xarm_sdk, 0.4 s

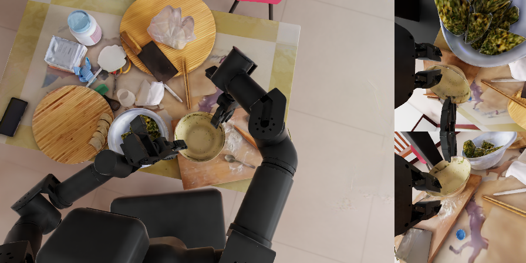R 396 -279 108, -41 25 -88, 46 -78 -44, 26. L 301 -109 111, 1 -48 -88, 44 -78 44, 26. Camera 193 -167 1152, 17 -2 -99, -10 -100 0
right.set_servo_cartesian([396.5, -278.9, 107.9, -153.6, 12.0, 36.3])
right.set_gripper_position(266)
left.set_servo_cartesian([301.1, -108.6, 111.3, 153.4, 11.7, 23.8])
left.set_gripper_position(267)

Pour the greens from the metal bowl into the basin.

right.set_servo_cartesian([396.3, -275.9, 108.9, -153.2, 11.5, 36.5])
right.set_gripper_position(291)
left.set_servo_cartesian([299.6, -107.5, 109.3, 153.6, 11.8, 23.3])
left.set_gripper_position(293)
